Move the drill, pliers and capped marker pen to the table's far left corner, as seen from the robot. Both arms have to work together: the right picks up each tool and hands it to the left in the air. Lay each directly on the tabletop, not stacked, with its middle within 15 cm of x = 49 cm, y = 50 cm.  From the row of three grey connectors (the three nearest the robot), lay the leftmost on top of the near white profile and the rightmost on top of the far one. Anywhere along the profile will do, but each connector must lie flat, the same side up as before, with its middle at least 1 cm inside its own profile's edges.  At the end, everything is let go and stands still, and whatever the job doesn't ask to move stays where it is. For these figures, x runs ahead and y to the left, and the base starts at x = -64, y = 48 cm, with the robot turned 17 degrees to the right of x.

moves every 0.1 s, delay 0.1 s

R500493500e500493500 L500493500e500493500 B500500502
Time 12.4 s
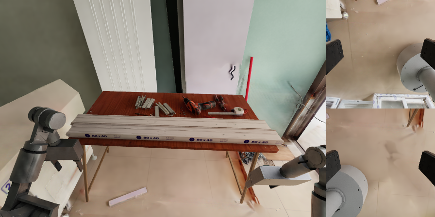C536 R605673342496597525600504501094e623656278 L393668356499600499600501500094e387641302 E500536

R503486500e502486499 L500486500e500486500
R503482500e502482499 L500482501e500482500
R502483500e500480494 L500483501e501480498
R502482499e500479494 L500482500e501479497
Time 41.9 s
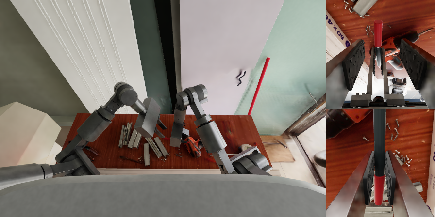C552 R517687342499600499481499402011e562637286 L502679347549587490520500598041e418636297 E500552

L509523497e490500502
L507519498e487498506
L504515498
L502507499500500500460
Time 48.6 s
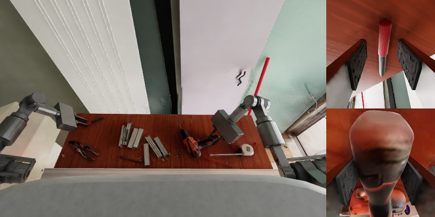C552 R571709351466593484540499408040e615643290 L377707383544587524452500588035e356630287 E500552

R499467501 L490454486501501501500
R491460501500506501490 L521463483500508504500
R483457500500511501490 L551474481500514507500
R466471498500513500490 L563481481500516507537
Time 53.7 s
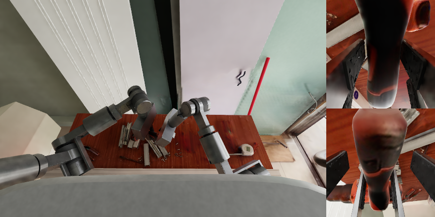C552 R494687346464593511467499405083e565643278 L483691350512599495533501594040e415629306 E500552

R522483492e524506507 L493498500
R530477487 L485499501
R522492484502488498500 L476500501
R513508483504476496500 L470501501
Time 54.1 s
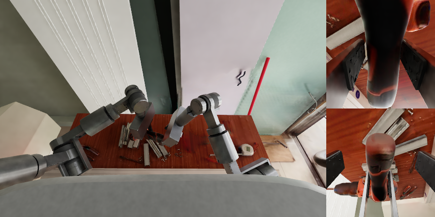C552 R503679342463592511475501403085e572644281 L479689351513599495534500594040e410629306 E500552

R508512487505470495500 L463502502499504500490
R504511492505466495500 L457502502499508500490
R503510494506465494500 L453502503500509500490
R502510493506465494500 L452501503500509500490e466503494
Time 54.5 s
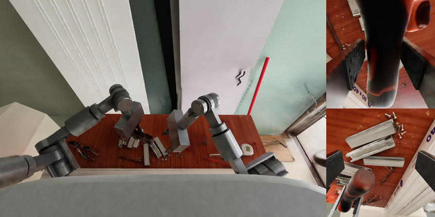C552 R504684336467594500527510404085e578644286 L461690351513599493543500590040e397631305 E500552

R502510494506465495500 L452501502500510501490e468502493
R502510495506465494500 L453502502500510501490
R502511494506465494460 L453502502500510500490
R502510495506464495460 L453501503500510500490
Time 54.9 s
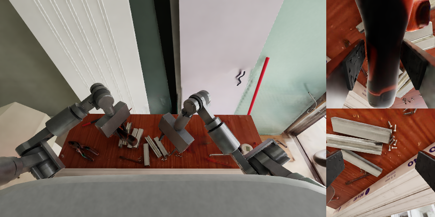C552 R505689333476597494574514434066e580640294 L441691352511599491558501582040e382630303 E500552

R502511495505464494476 L454501503500509500490
R502511496506465494492 L457501502500509500490
R502510496506465495500 L463501502500508500490
R502510497506465495500 L465502502500507500490e481497493
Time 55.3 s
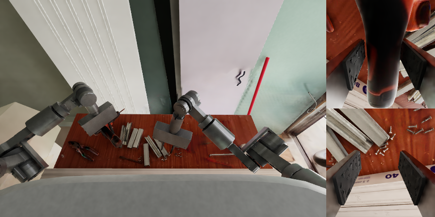C552 R505694330488599492598511485043e580635300 L423692352510599490568501573040e369628300 E500552

R501511498506465494500 L470504501500504500490e485499492
R502512498506464494500 L474506500
R502513500506468495500 L481510500
R502515501505473496500e492504492 L489513501
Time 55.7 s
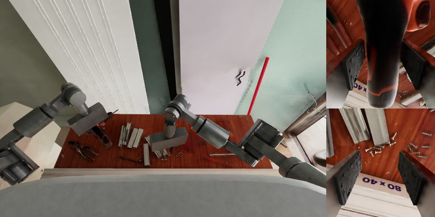C552 R505699329498600497592503539042e578633303 L411695353510599489571501571040e363627297 E500552

R502515501503486498500e492510485 L495513500
R502516500 L498511500
R502510500 L500505500
R502502501
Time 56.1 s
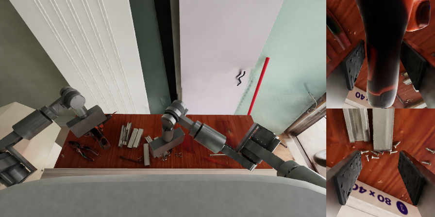C552 R505704330499600500586501550042e576634300 L409699353509599489571501571040e362628296 E500552

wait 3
R502501501
hold
hold
R494503512502500501460 L500506500
R487506524504500502460 L500511500
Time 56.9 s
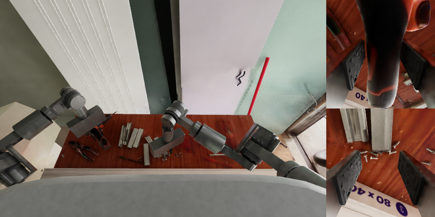C552 R504705331499600500587501550022e575634300 L409700353509599489571501571040e362628295 E500552

R485508527504500502478 L500514500
R485507528505500503500e484497496 L500515500
R488505521504500502500e487500493 L500513499
R491503514503501501500 L500510499
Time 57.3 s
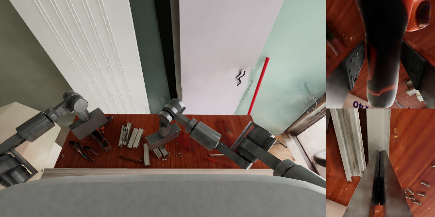C552 R499708343496600508587500550000e571632300 L409706353509599489571501571040e363630294 E500552

R496503506 L500508500
R499502502 L500507500
R500502500 L500504499500500500532
R500502500 L500502499500500500532
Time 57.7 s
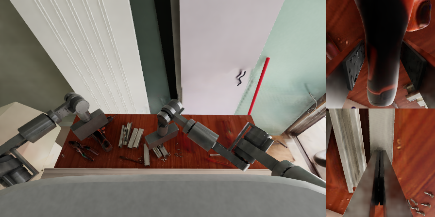C552 R497709344495599509587500550000e569632299 L410708354510599490571500571048e363630294 E500552

R500503500 L500501500500500500524
R500503500
R501501504
R502500508
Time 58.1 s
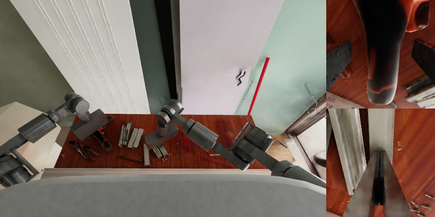C552 R496710345495599509587500550000e568632300 L410708354510599491571500571071e363630294 E500552

R501500509
R502500510
R502500510
R502500510
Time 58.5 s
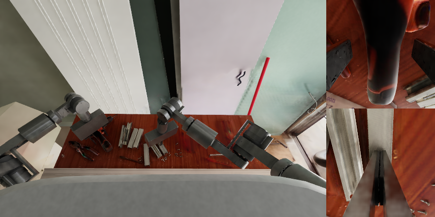C552 R496709349494599509587501550000e568630301 L409708354510599490571500571071e363630294 E500552

R501496506e499501498
R501493502501500501500e502504496
R500490499502500502540
R500488499503500502540
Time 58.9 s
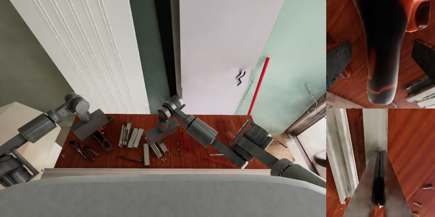C552 R497707350493599511586500550016e568631301 L409708354510599490571500571071e363630294 E500552

R500490499502500501525
R500493499502500501500
R500496499
hold
